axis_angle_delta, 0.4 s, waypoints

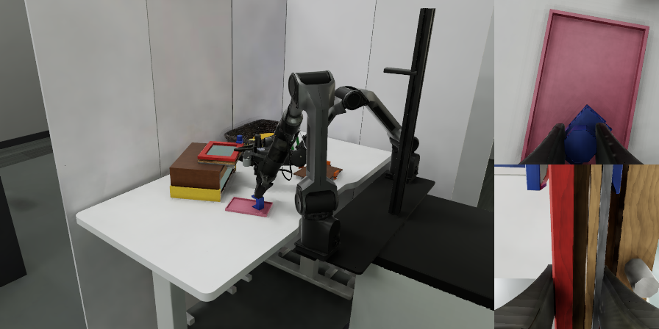R 427 107 123, 87 49 0, 0 0 -100, 26. L 265 197 58, 32 20 -93, 54 -84 0, 18. Camera -441 1112 636, 59 -71 -38, -77 -64 1

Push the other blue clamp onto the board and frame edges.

right position: 0.0 0.0 0.0; gripper: 0.0
left position: 0.9 0.2 4.0; rotation: -0.01 0.30 -0.95 5.5; gripper: 0.4
